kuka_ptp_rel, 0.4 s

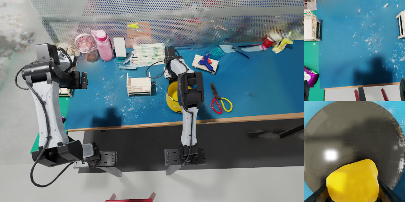R joints 7 126 96 -40 13 2, 499 -209 40, 35 -19 -92, 1 -98 20, 49. L joints 12 76 98 -85 6 12, 269 270 315, 47 0 -88, -2 -100 -1, 98. Camera -161 -34 940, 47 -3 -88, -3 -100 2

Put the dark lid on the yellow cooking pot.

R: PTP_REL {A1 -0.26, A2 -4.31, A3 8.74, A4 -12.76, A5 -0.37, A6 -0.54}
R: GRIP(6.8)
